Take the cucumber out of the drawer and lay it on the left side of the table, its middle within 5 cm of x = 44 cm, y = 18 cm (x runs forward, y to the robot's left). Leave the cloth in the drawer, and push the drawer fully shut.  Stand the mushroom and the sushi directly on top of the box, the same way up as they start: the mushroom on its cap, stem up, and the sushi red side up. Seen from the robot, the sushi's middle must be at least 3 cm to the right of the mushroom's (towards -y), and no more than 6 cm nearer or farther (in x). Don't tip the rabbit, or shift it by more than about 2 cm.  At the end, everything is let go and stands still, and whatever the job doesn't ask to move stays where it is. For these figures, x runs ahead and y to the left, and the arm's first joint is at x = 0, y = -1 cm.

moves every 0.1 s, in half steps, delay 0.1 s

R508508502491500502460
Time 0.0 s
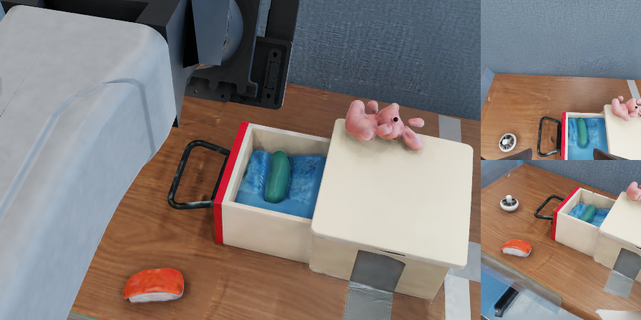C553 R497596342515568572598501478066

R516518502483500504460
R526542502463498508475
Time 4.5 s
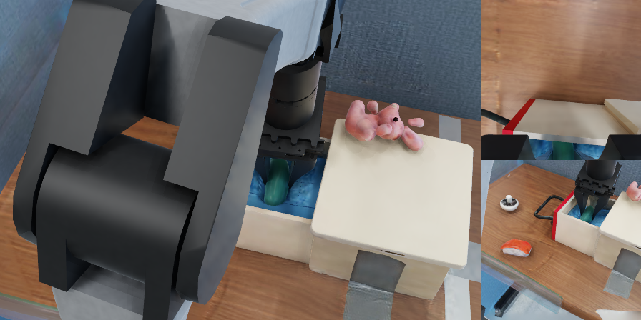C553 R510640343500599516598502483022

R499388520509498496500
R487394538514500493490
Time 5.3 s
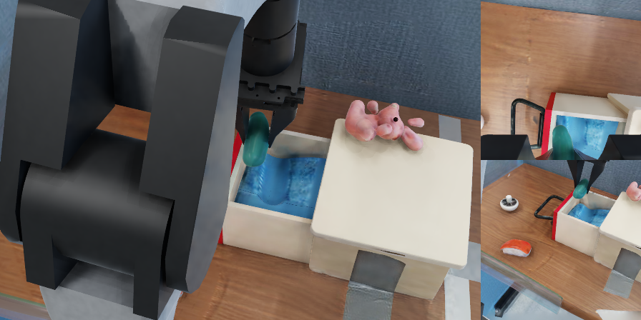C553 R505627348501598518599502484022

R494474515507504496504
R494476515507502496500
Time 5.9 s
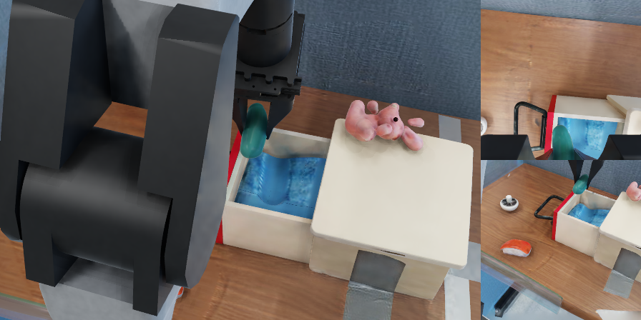C553 R504625350502598519598501482022

R500492500
R500492500
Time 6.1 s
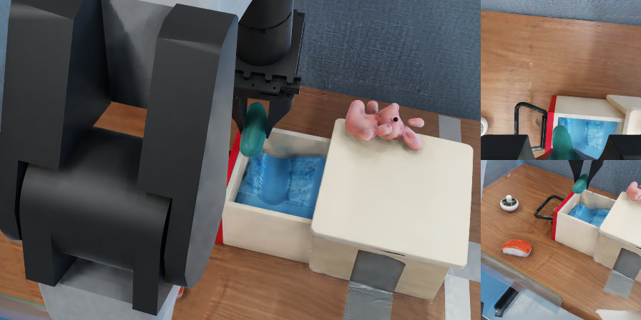C553 R504625350502598519598501482022

R500492500502500500490
R500494500
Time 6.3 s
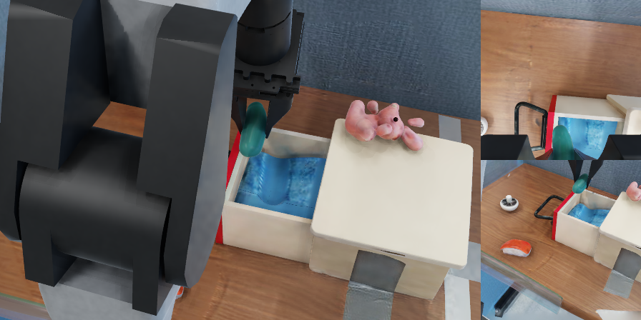C553 R504625350502598519598501482022

R500494500502500500504
R500494500
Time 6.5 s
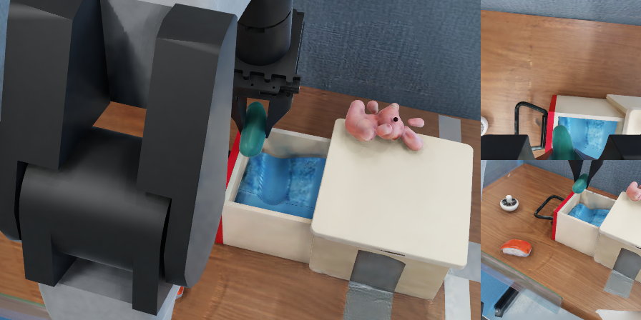C553 R504625350502598519598501482022

R500494500
R500494500502500500490
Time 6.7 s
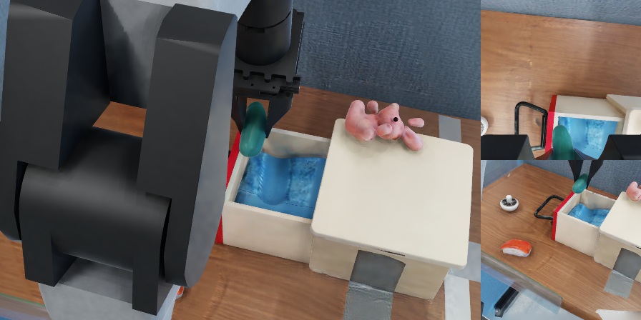C553 R504625350502598519598501482022

R500494500
R500496500502500500504
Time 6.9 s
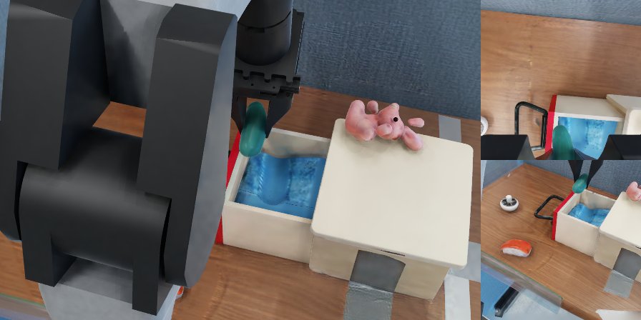C553 R504625350502598519598501482022

R500496502
hold
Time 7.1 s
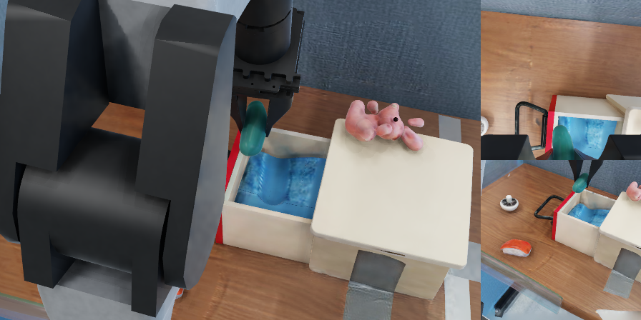C553 R504624350503598520598501482022

R500500500500500500490
hold
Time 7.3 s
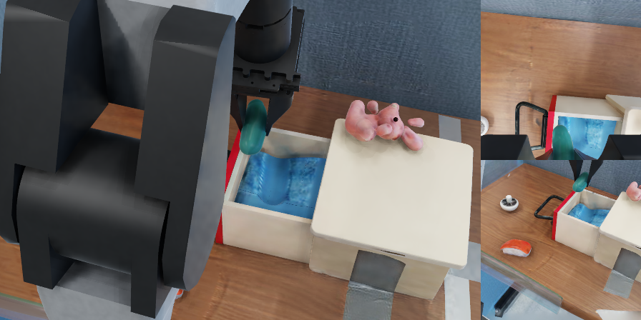C553 R504624350503598520598501482022

R500500500500500500504
R484502509500498500500
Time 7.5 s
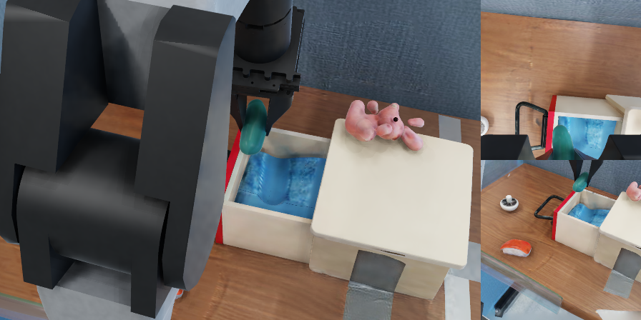C553 R504624350503598520598501482022

R469504519500496500500
R433510542500492500490
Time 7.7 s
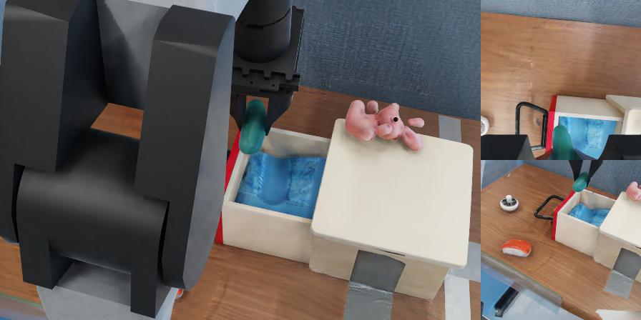C553 R503623351503598521599501483022

R404518558500488500490
R384542574498488501504
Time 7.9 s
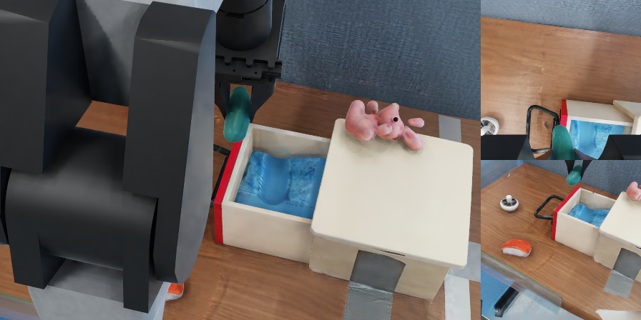C553 R495621356502597525599501488022

R379568581494490501500
R383590580492492500500
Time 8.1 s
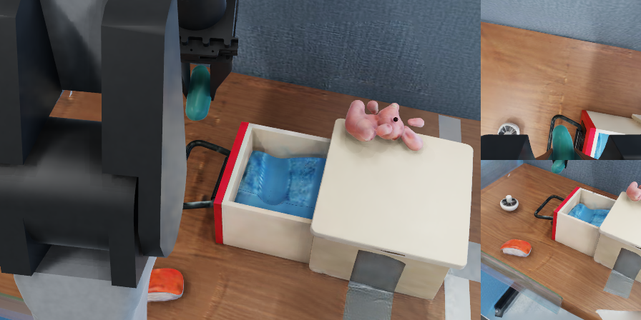C553 R484623363499597526600502494022

R385598578492494498490
R398604569492496498490
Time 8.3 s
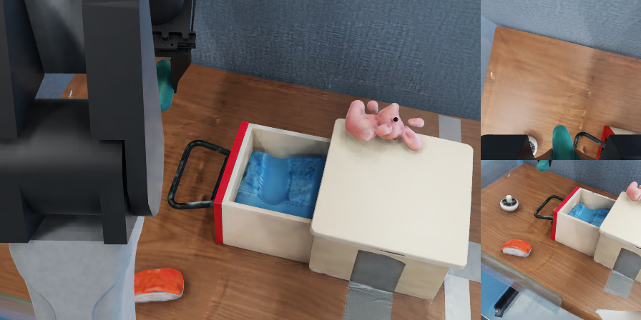C553 R474628369498597525600503498022

R408606561491498496490
R442614528489500495504
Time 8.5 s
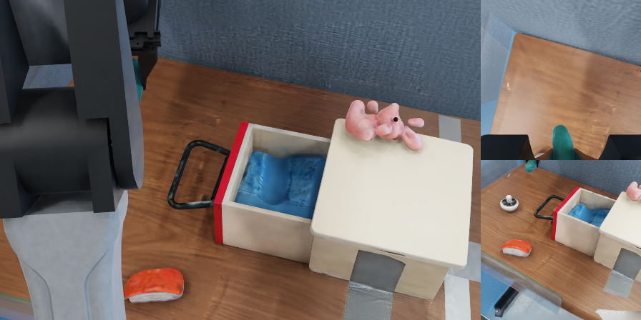C553 R465634375497597526600503500022

R469620499487502495500
R493604486487504495500
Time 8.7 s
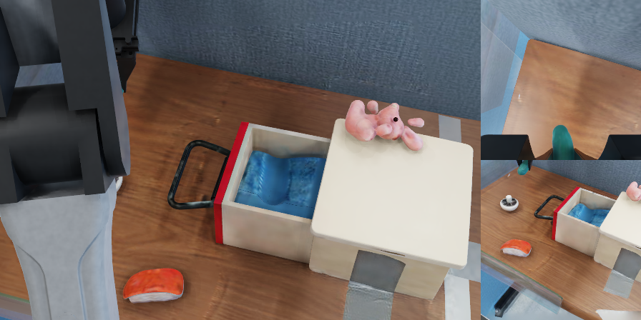C553 R460639379496596528600503502022

R505598479483504494490
R508582481483504494490
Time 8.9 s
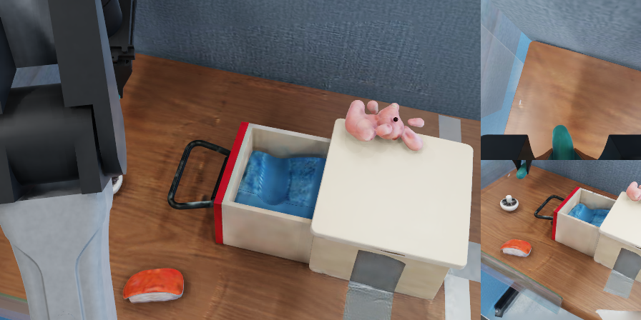C553 R460642379497596528600503501022

R509572479483502494504
R507566477482502496500
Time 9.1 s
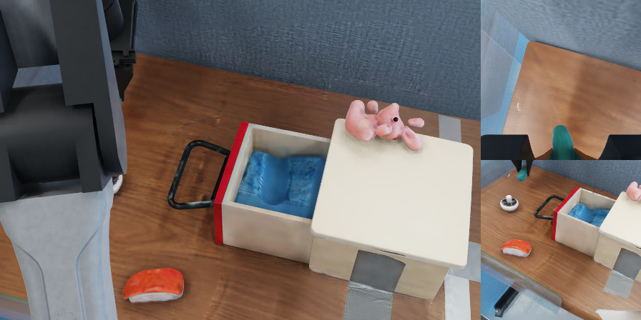C553 R460643379497596527600503500022

R507562479484502496500
R507562479484502496490
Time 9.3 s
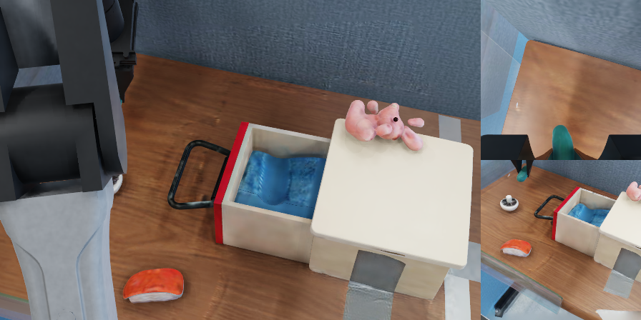C553 R460643379497596527600503500022

R507562479484502496490
R507554479484502496514
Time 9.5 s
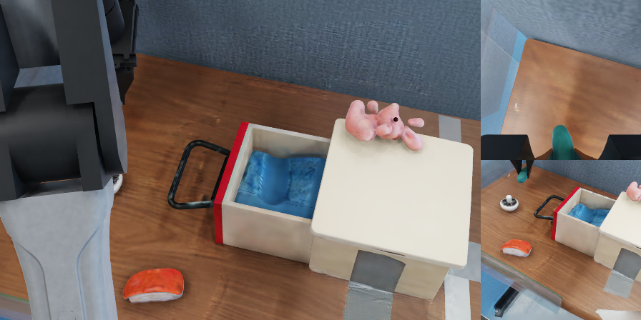C553 R460647378498597524600502500022

R506534485491502496515
R503512495497500497511
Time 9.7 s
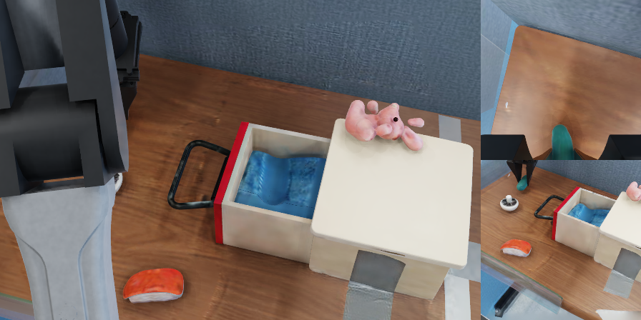C553 R461651376499598520600501500038

hold
R500496502
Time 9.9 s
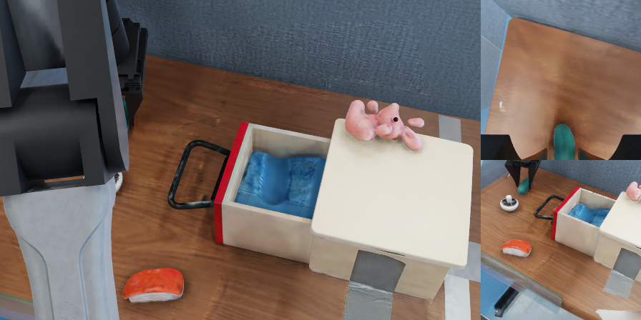C553 R461651376500598520600501499036

R500496502
R500496502
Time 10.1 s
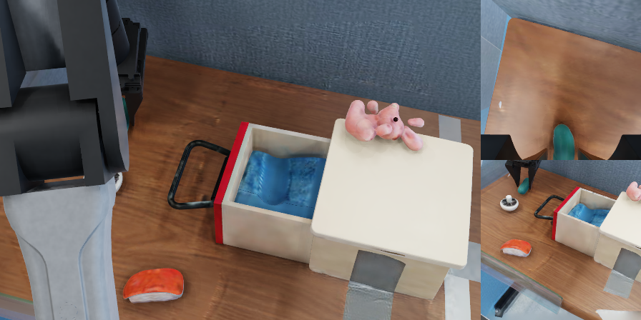C553 R461651375500598519600500499036

R500496502
R500496502
R500496502
R500496502
R500496502
R500496502
R500496502
R500496502
R498452508506500501500
R497406514512500503500
R504404501511506498500
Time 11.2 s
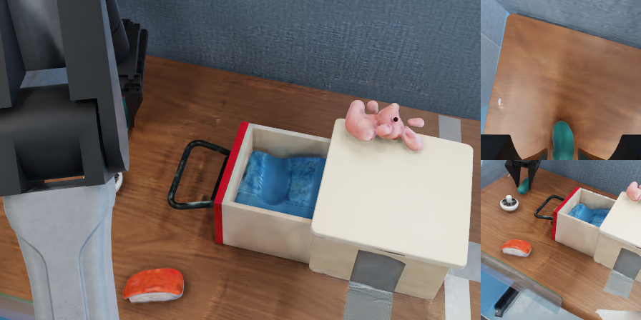C553 R461649374500599517600500499036

R509416486509510496500
R524448458507524487500
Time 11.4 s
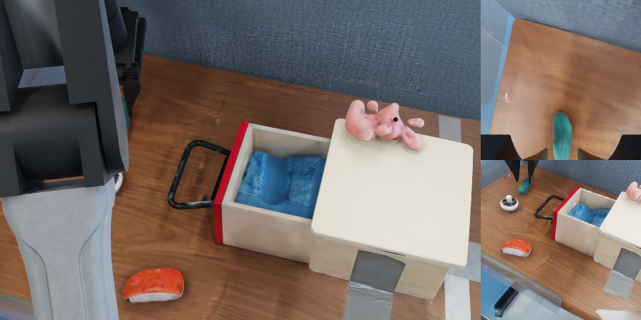C553 R462644374501598518600499498036

R536480443508536481500
R555504424505546477500
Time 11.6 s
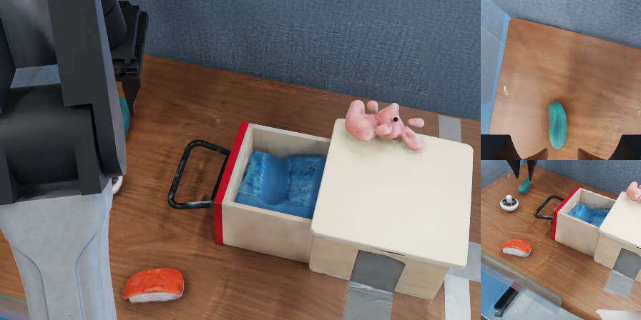C553 R464642370506598520600495492036

R565514415502552474500
R574508427503542480500
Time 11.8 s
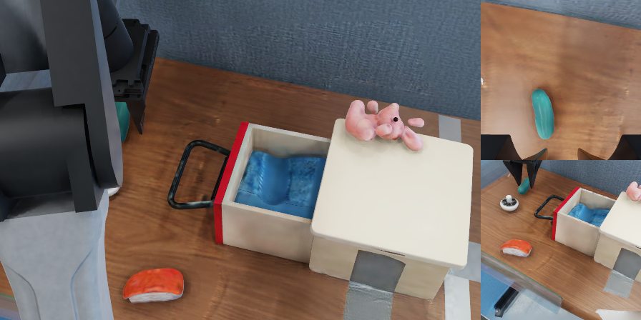C553 R468646362515597517598488481036

R578500446506530485500
R590488466508518492500
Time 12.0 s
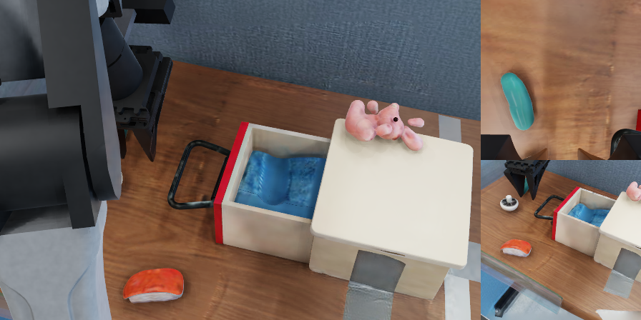C553 R473648357520597515595484474036

R593482472507510496500
R590480474505504497500
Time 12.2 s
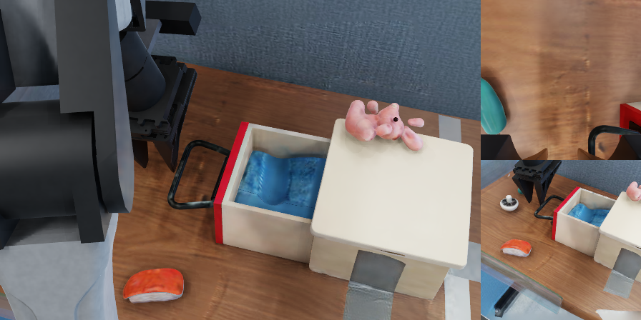C553 R480648355522596515594484469036

R593480472
R595480471503498495500
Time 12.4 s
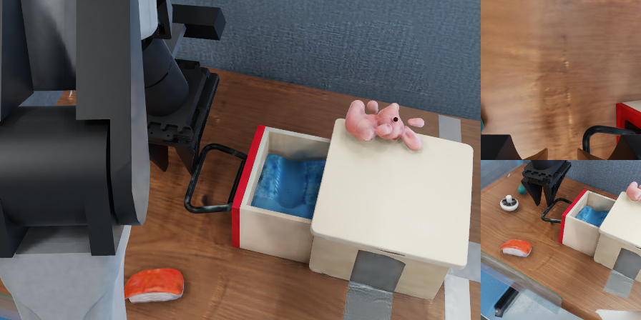C553 R486648353522596515593484467036

R595480471503496495500
R584480474503496497500
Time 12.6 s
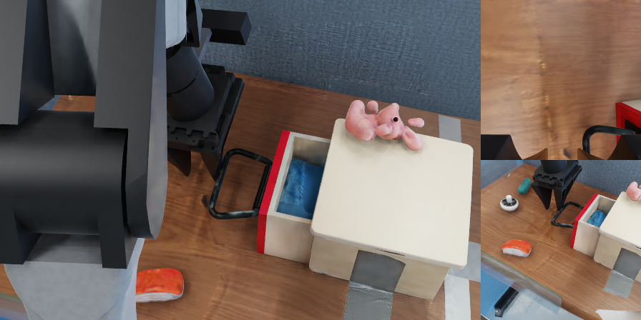C553 R493648351523596515593483467036

R573478476503494497500
R560480481503494497500
